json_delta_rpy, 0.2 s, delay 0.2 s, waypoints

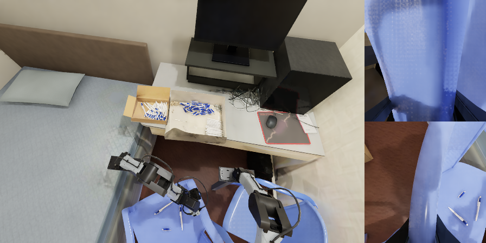R -485 -186 322, -31 46 -83, 55 80 24, 17. L -124 -114 120, 16 -55 -82, -42 71 -56, 56. Camera -194 -7 1210, 48 3 -87, 10 -100 2

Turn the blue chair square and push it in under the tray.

{"right": {"position": {"x": -12.6, "y": 56.6, "z": 2.9}, "rotation": {"roll": 2.8, "pitch": 0.8, "yaw": -16.0}, "grip": 0.00}, "left": {"position": {"x": -12.5, "y": -50.9, "z": 9.7}, "rotation": {"roll": -1.1, "pitch": 0.0, "yaw": -13.6}, "grip": 0.16}}
